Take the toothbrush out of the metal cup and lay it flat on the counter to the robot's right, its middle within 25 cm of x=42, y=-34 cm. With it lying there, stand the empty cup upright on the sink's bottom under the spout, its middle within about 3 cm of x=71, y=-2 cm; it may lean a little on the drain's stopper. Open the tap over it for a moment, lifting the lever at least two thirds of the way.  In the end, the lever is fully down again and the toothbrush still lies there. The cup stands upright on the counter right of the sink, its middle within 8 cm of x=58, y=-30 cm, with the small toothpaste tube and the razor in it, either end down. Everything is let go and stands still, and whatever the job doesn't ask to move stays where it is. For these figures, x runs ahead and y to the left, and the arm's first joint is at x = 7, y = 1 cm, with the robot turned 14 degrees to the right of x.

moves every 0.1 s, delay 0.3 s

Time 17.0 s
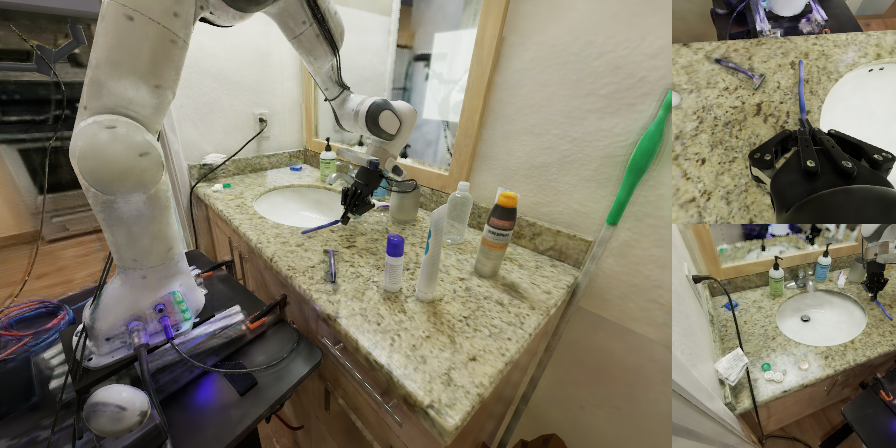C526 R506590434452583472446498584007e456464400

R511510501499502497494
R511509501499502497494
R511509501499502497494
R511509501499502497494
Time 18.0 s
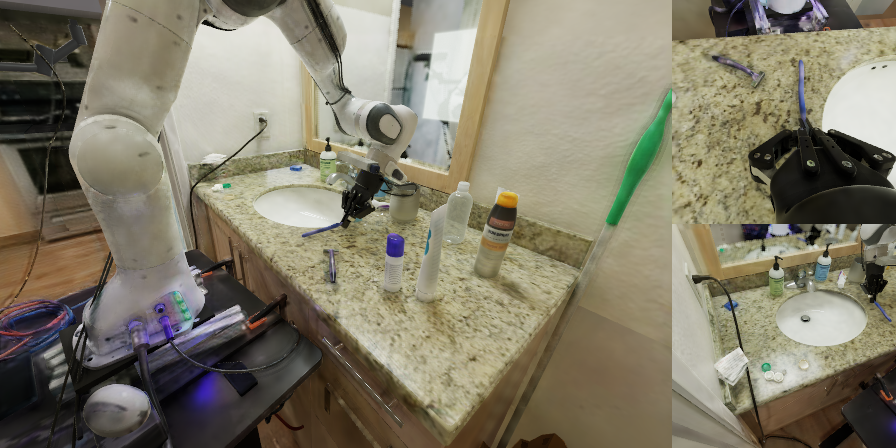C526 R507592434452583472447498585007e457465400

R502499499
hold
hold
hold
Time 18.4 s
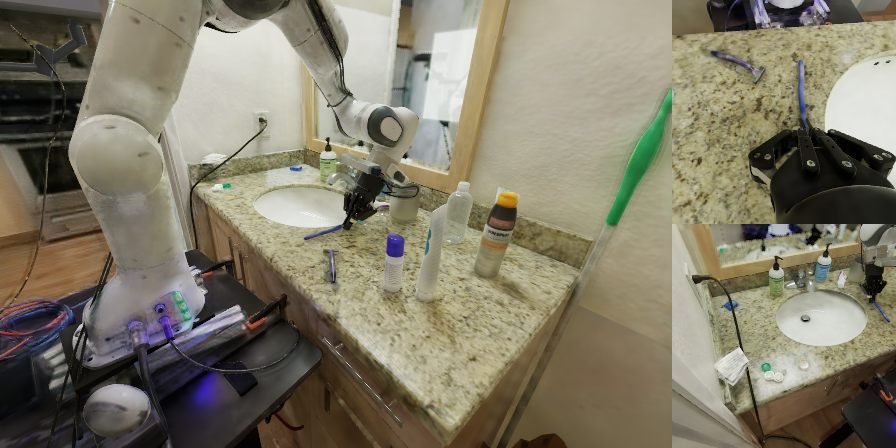C526 R508593435453584473447498585007e458466401

hold
hold
hold
hold
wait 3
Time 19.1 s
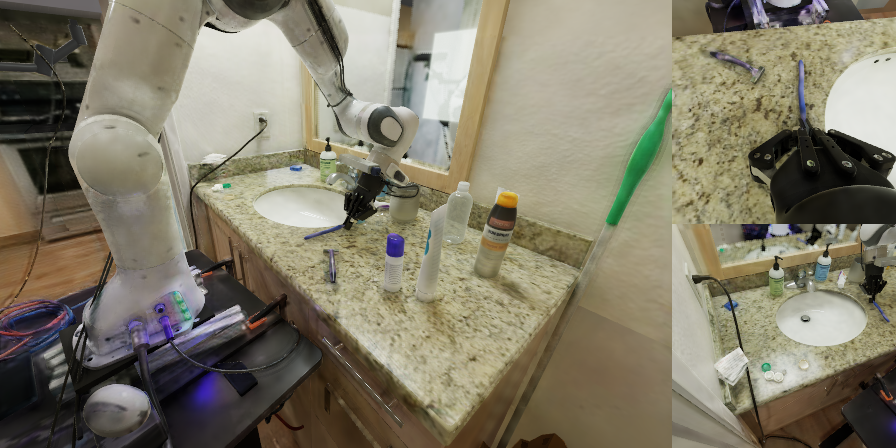C526 R508593435453584473449499586007e458466401

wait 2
R499499499499499500522
R500499499499499500522
R500499499499499500520
R500499499499499500510
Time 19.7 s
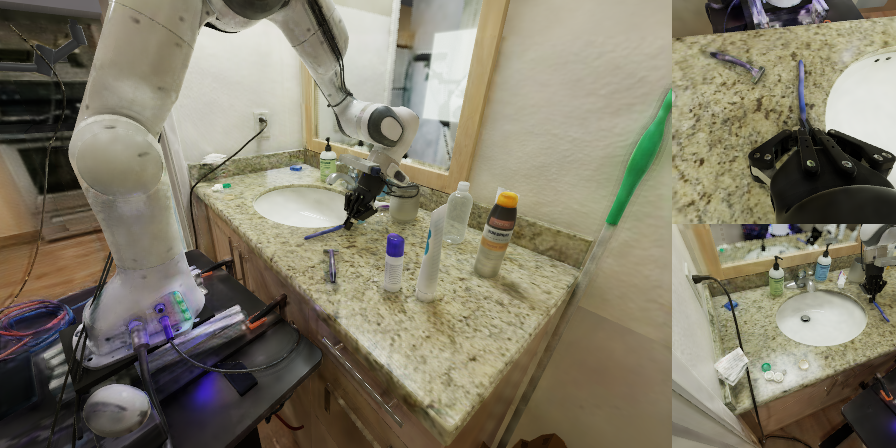C526 R508593434453584473449499586008e458466401

hold
hold
hold
hold
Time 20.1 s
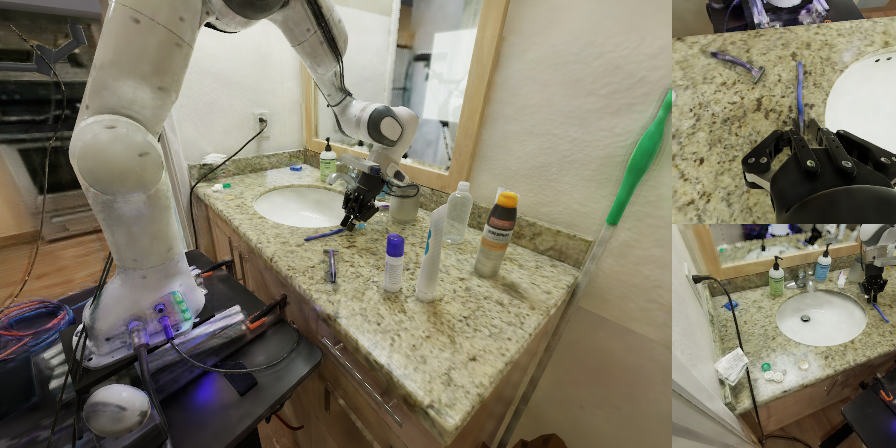C526 R508593435453584472448500586029e458466401

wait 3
R499495499501500499500
R499490499501501497500
R502478500504501491500
R504468500506502486500
R510458502509502480512
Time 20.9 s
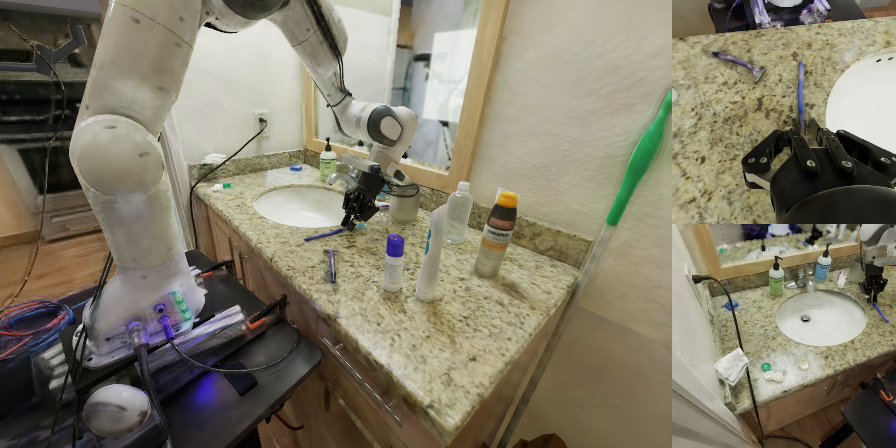C526 R509593435454584472448500585029e456465400

R515452503510503477512
R522450504511503474508
R527452504511504474500
R530456505512504474500
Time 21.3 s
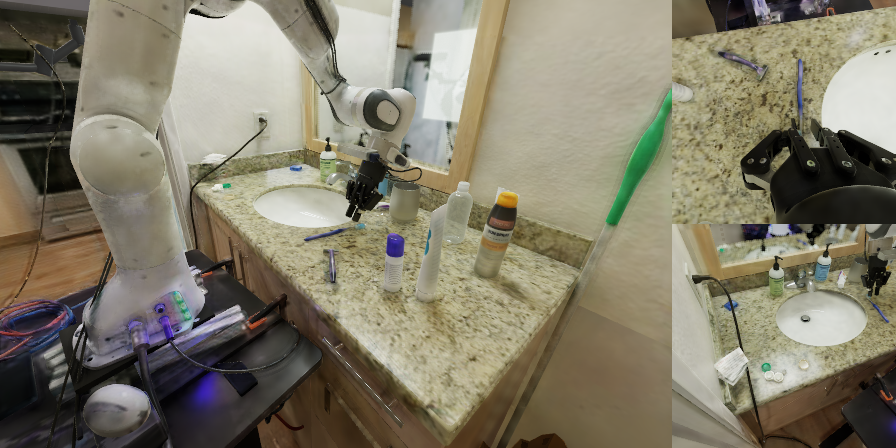C526 R514582436467592478450503587041e450458395

R533459506512503474500
R535467506511503475500
R536473507510503476500
R527484506508502481500
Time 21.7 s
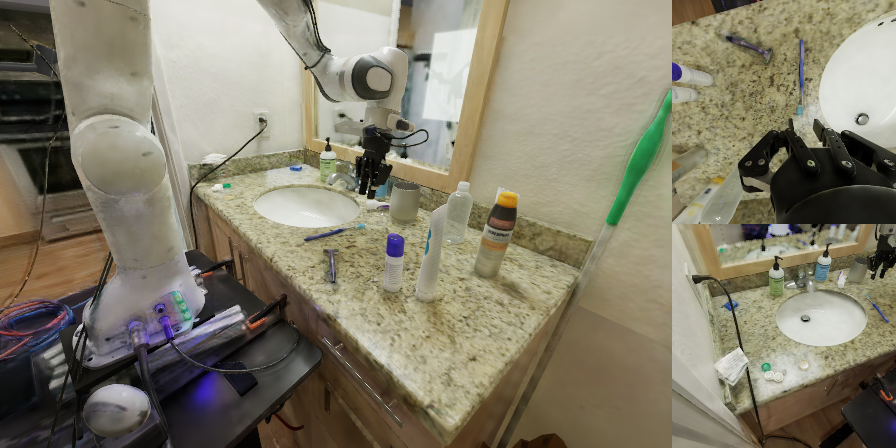C526 R525567439492599489454506589040e440451387

R529492507508502482500
R530498507508502483500
R531501507507502484500
R521502504505501489500
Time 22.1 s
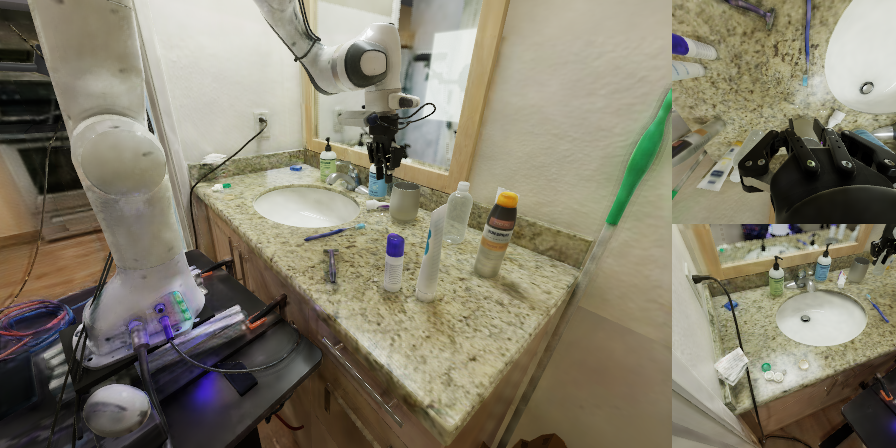C526 R536559442514599498458508591040e435448382

R519504505504501491500
R519505505504501491500
R520506505504501491500
R518507504503501492500
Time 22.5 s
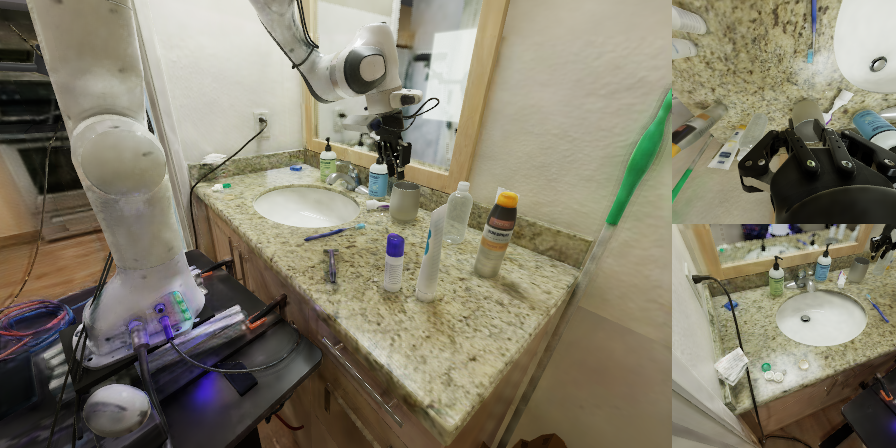C526 R543558444527596503461508592040e435448382

R515507503503501494500
R513506503503500495500
R512505503503500495500
R512505503502500495500
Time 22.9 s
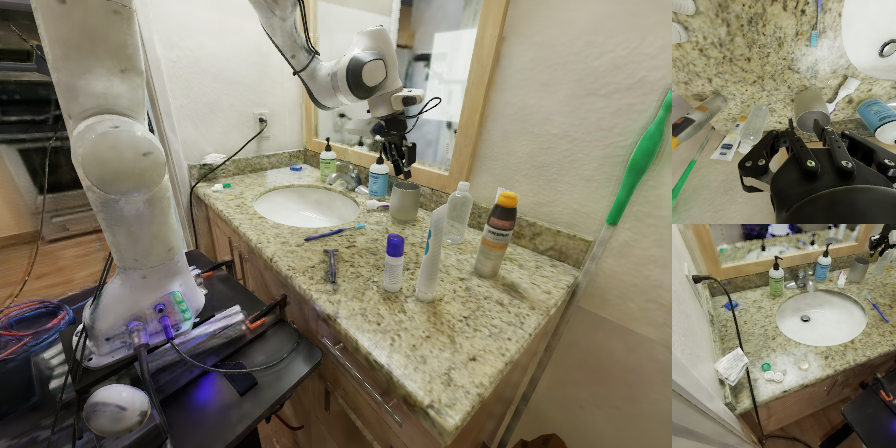C526 R548558445534594506463508592040e437449383

R512505503502500495500
R509506502502500496500
R506506502501500497500
R504506501
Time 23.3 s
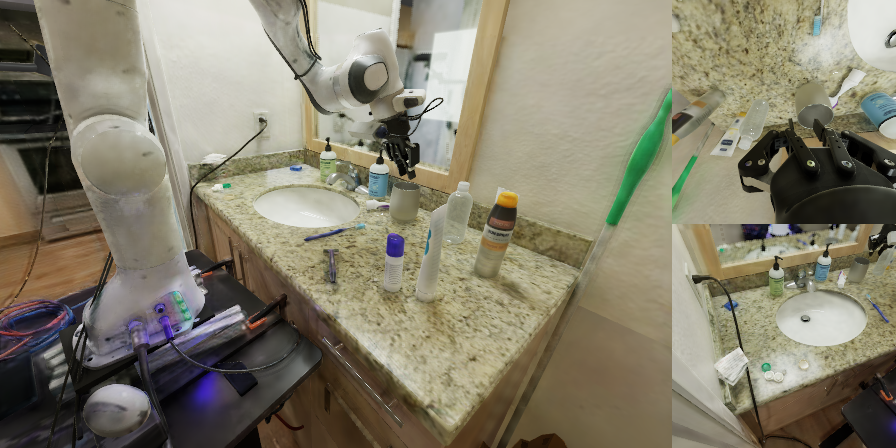C526 R551558446538592508463508593040e438449384

R503505501
R502505501
R502504501
R502504501
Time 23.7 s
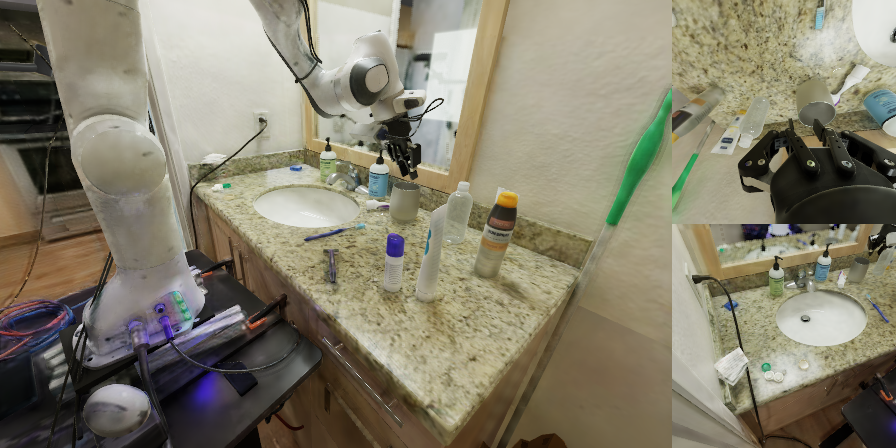C526 R552558446539592508464508593040e438450384

R502504501
R502504501
R503504501
R502505500
R501504500
R500503500
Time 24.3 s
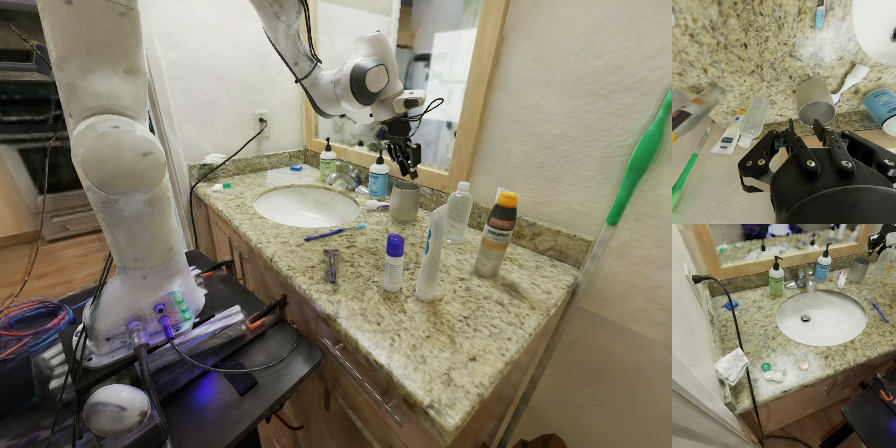C526 R553558446540591508464508593040e438450384

R500502500
R500502500
R500502500
R500502500
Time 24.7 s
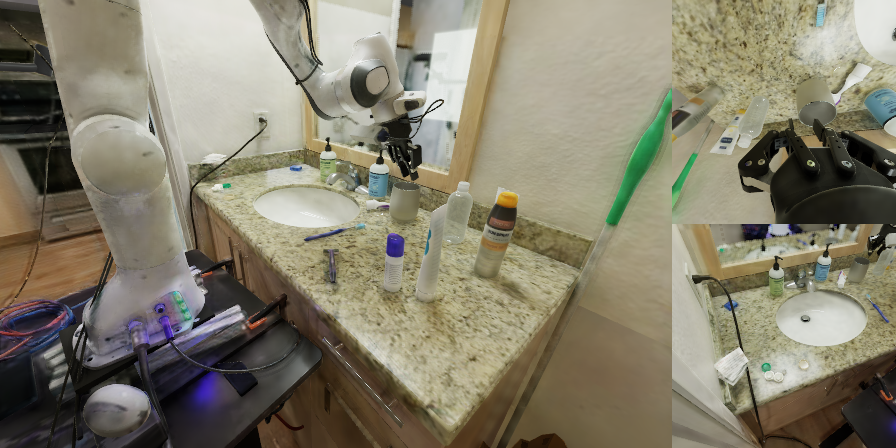C526 R553559446540591508464508593040e439450384

hold
hold
hold
hold
hold
